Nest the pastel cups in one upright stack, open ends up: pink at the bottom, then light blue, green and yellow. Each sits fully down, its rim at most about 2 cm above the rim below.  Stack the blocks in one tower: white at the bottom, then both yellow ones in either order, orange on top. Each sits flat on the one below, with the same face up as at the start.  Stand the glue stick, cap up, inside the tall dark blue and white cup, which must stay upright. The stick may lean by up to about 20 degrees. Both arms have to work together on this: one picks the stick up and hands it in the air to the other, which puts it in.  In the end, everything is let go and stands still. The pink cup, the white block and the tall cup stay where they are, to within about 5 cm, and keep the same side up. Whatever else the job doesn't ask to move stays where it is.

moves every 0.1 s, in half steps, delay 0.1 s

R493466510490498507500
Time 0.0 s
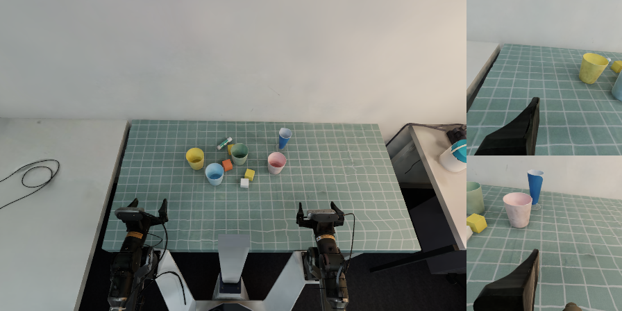C560 R576723325507540591599487498101 L431717328510533594599489494101

R487432523478496513500
R475406547470494517500
R470402564469494516500
R466424569470494512500
R463444566474494511500
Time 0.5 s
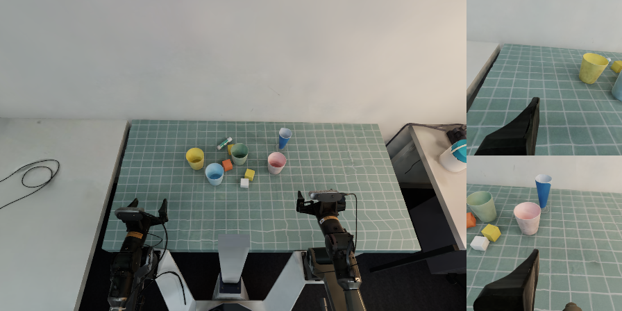C560 R572708333500555583600495503101 L431717328510533594599489494101

R460464563477494508500
R460472563478494506500
R456478562479494502500
R452482561481494503500
R446488560483494501500
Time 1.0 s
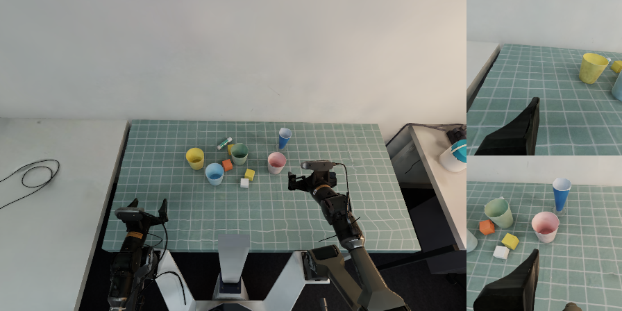C560 R563700346492568573600502508101 L431717328510533594599489494101

R444492559483494501500
R441498556484492500500
R438502551484492500500
R435508546486492498500
R432508543486492498500
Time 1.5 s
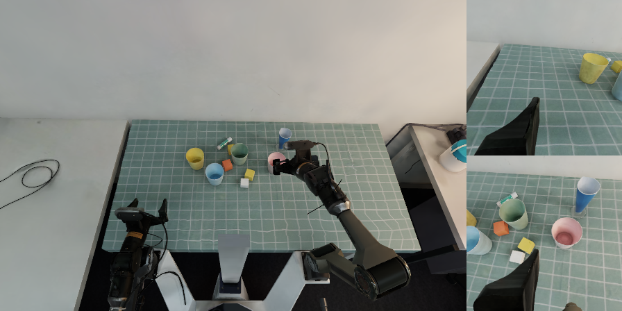C560 R549701359487578561599505515101 L431717328510533594599489494101

R431512541488492497500
R430516536489492495500
R429518532489494495500
R428520528489494495500
R427522523491492495500
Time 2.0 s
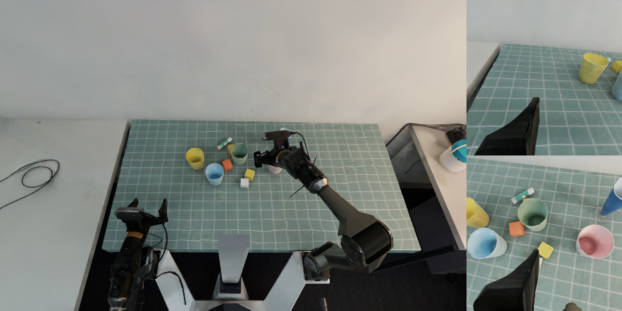C560 R533705366485583553598505520101 L431717328510533594599489494101

R428524521491492495500
R427526517491492495500
R426528513491492493500
R428530507493492494500
R426530504493492494500
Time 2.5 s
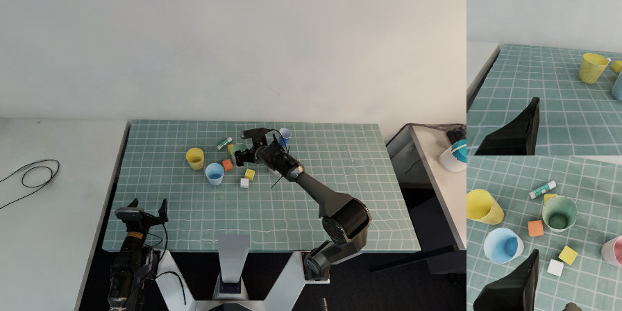C560 R517711369484587546596503526101 L431717328510533594599489494101

R427530501493492494500
R428530497493492494500
R429532493495492495500
R430534491496492493500
R431534487496492493500
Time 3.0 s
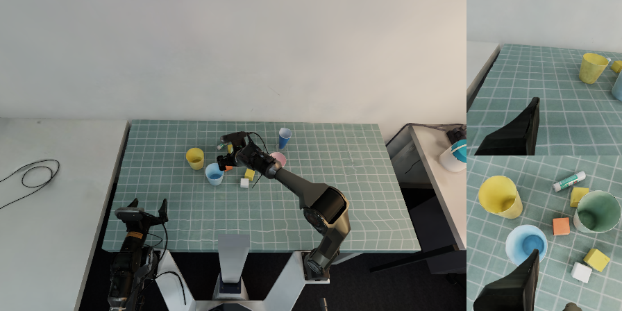C560 R503718367484590541595502532101 L431717328510533594599489494101

R437530487496494493500
R455522490497496495500
R465518490499496496500
R471514492
R473512492501498496500
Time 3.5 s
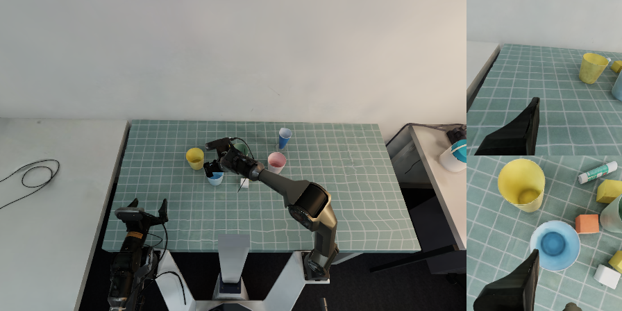C560 R491724364485591538593500536101 L431717328510533594599489494101

R477510494499498496500
R483508495
R488506499
R490504497501498498500
R488504497
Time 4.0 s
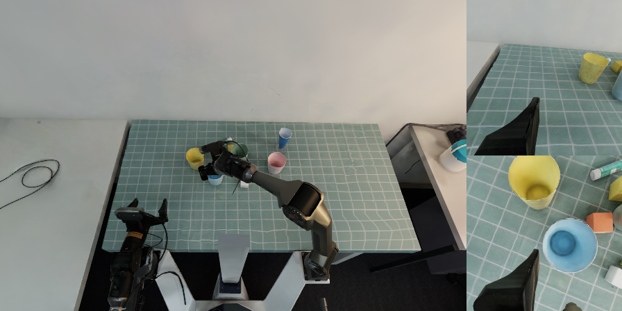C560 R488726363486592537593499538101 L431717328510533594599489494101

R487504496
R485506496501498498500
R490504499
R496500501
hold
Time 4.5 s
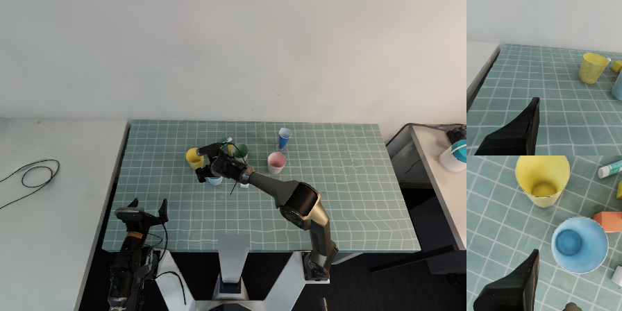C560 R485728362486592536592499539101 L431717328510533594599489494101

R501498502
R501498502
R501498502
R499498502
R499498502
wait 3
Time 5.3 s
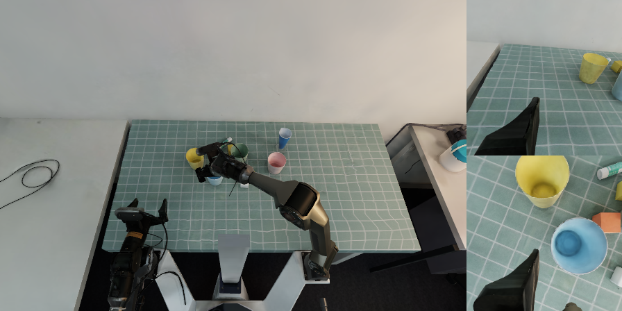C560 R485728362486592537592498539101 L431717328510533594599489494101

R494506513
R489512524
R492524523502500501500
R496530515
R501528513
R504526509
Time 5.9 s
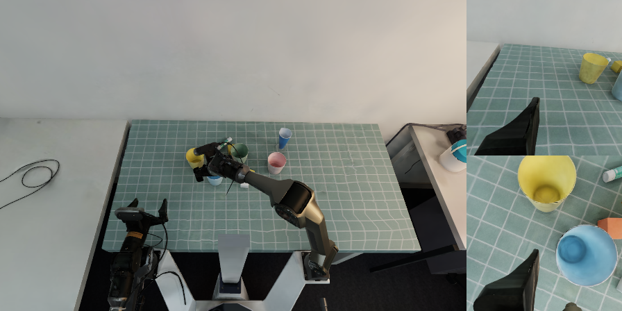C560 R483731364486592537592498539101 L431717328510533594599489494101

R506526508
R505520505
R505520505
R507522506
R507526506
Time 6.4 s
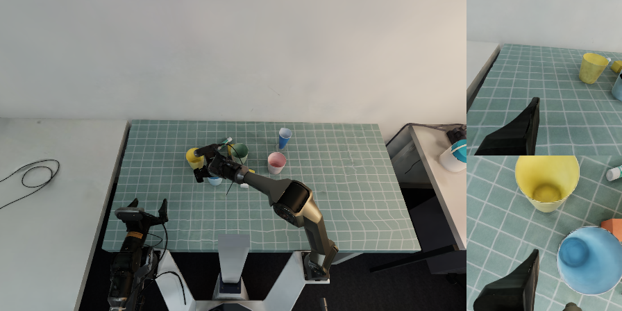C560 R482734365486592537592498540101 L431717328510533594599489494101

R507520504
R507514504
R507508504
R507508504
R507508504
R507508504
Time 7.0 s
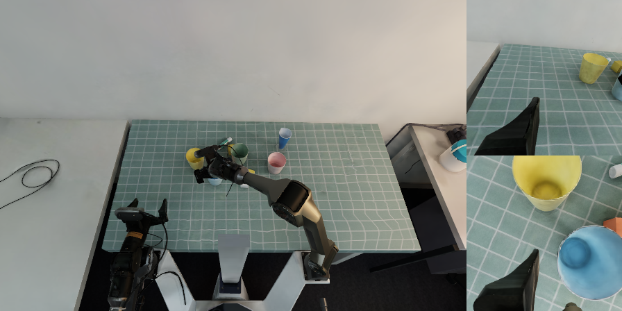C560 R483736365486592537592498540101 L431717328510533594599489494101

R505504504
hold
hold
hold
hold
R500500500501500502465
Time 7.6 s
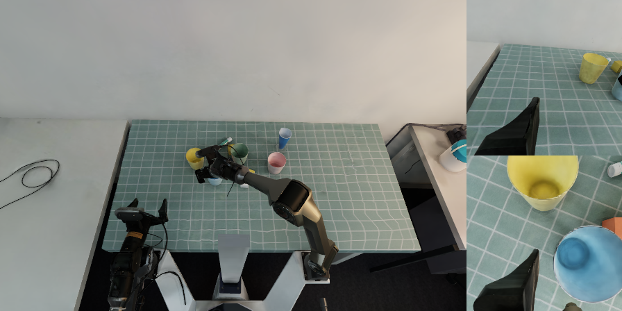C560 R483737365486592537592498539101 L431717328510533594599489494101

R500500500501500502465
R500498500502500501478
R500494500500500500491
R500496500500500500491
R498496499500500500491
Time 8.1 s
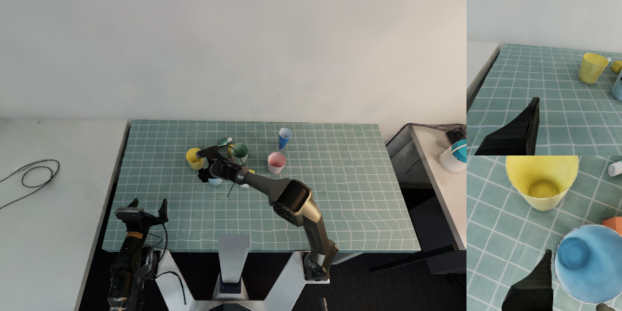C560 R483738365486592538592498539075 L431717328510533594599489494101

R508476494
R520456489
R541442478
R560440471
R572450474
R576460482
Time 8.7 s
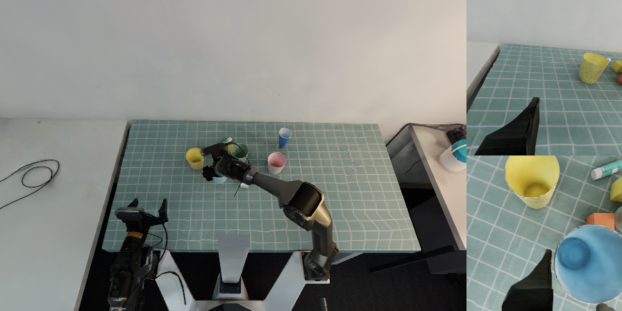C560 R490728363485591539592498539075 L431717328510533594599489494101

R575466490
R574468494
R576470496
R576472496
R575474498
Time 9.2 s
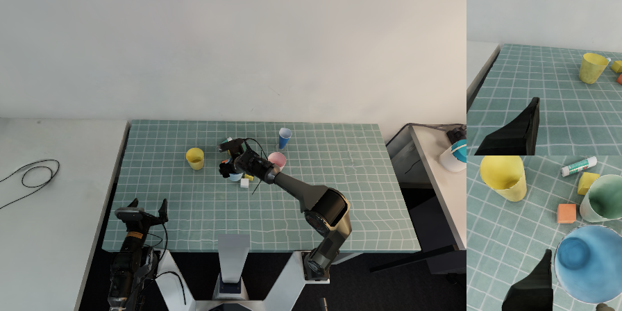C560 R506720362485591539592499538075 L431717328510533594599489494101

R575474498
R575474500
R575474500496498499490
R575476500
R574476502
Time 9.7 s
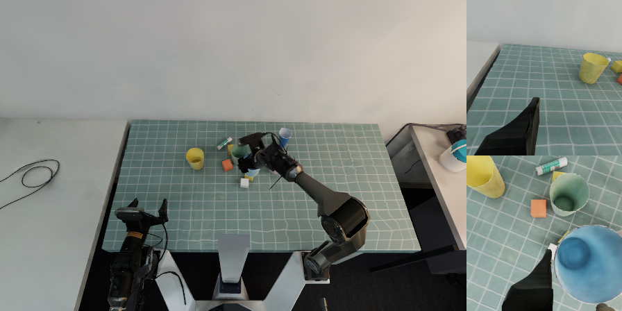C560 R522714364486591538592499538075 L431717328510533594599489494101

R574478504
R571478505
R570484509496496499490
R563488511
R545490510
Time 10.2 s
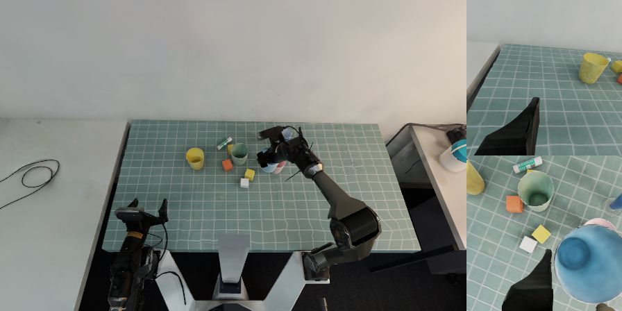C560 R538709366486592537592498538075 L431717328510533594599489494101

R532490513
R524490519
R519492520
R516496519
R510500515
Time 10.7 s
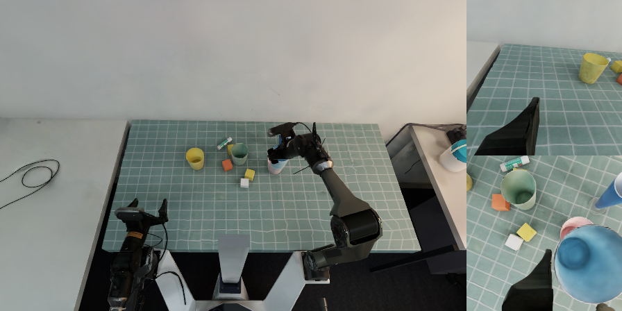C560 R546708369486592537592498539075 L431717328510533594599489494101

R505502512
R503502511
R504502514
R506502516
R506502514
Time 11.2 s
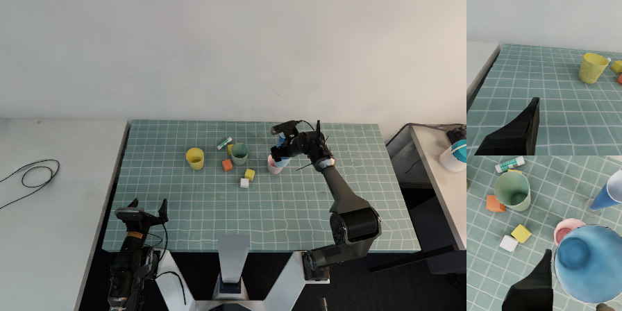C560 R549709371486592537592498539075 L431717328510533594599489494101

R501502511
R496502507
R495500505
R493500504
R493500504
R493500504
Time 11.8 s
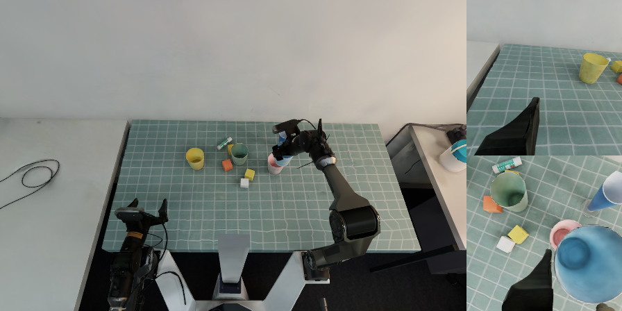C560 R550709372486592537592499539075 L431717328510533594599489494101

R495500503
hold
hold
hold
hold
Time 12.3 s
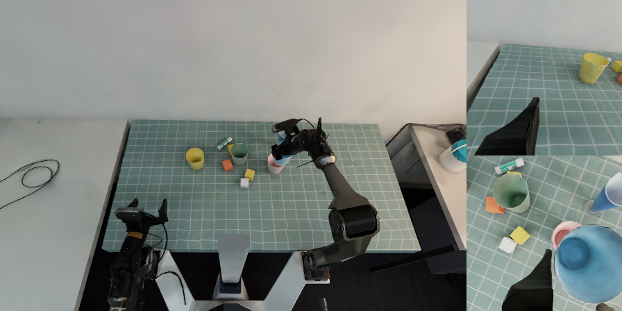C560 R549709373485592536592500540075 L431717328510533594599489494101

R494506513
R489510526
R485532531502500499490
R483552531
R486568521
R492576508
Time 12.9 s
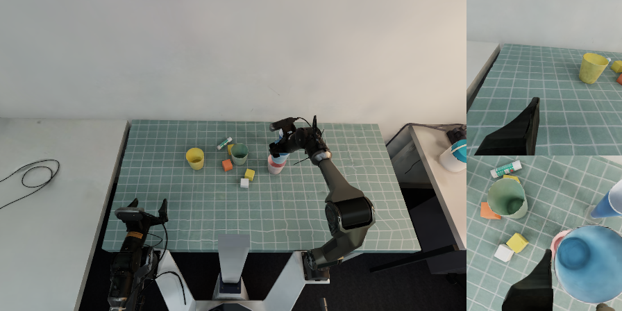C560 R548714378485592536592499540075 L431717328510533594599489494101

R496558501
R496548501
R494542500
R494542498504498501490
R493538496
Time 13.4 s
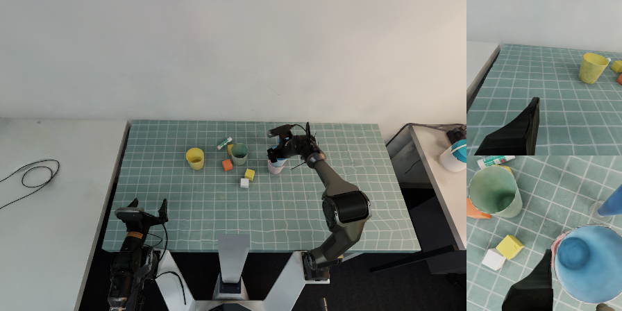C560 R548725379486592537592499539075 L431717328510533594599489494101

R493532496
R494520498
R494518498
R495520496
R495524496
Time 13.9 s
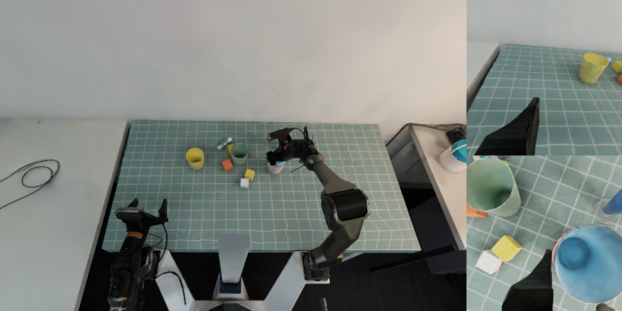C560 R548730379485591538592499539075 L431717328510533594599490494101

R495526495
R495520496
R495514496
R495510496
R495508495
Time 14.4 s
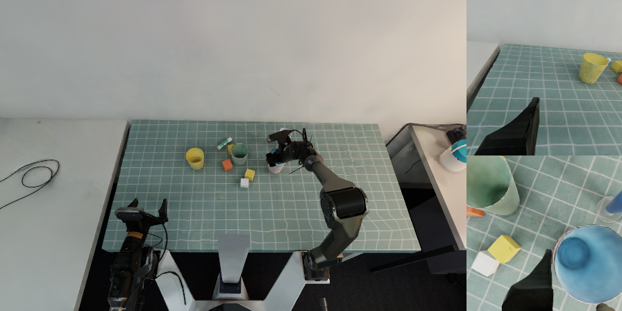C560 R548732379485591537592499539075 L431717328510533594599490494101

R495508495
R495506496
R497502497
hold
hold
